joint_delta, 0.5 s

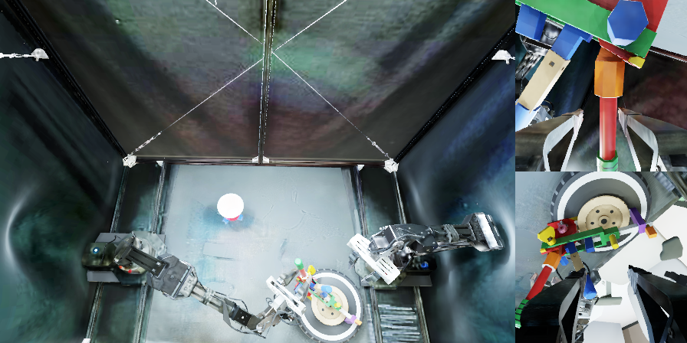R joints 6 -43 30 16 91 150, -81 -295 269, -28 14 -95, -76 -63 13, 42. L joints -26 43 -17 92 71 42, -74 -145 185, 71 -70 -11, 62 68 -40, 37. Camera -213 27 1238, 44 -1 -90, 1 -100 2

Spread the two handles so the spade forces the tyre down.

R500500500500500500501 L446456548457553485501
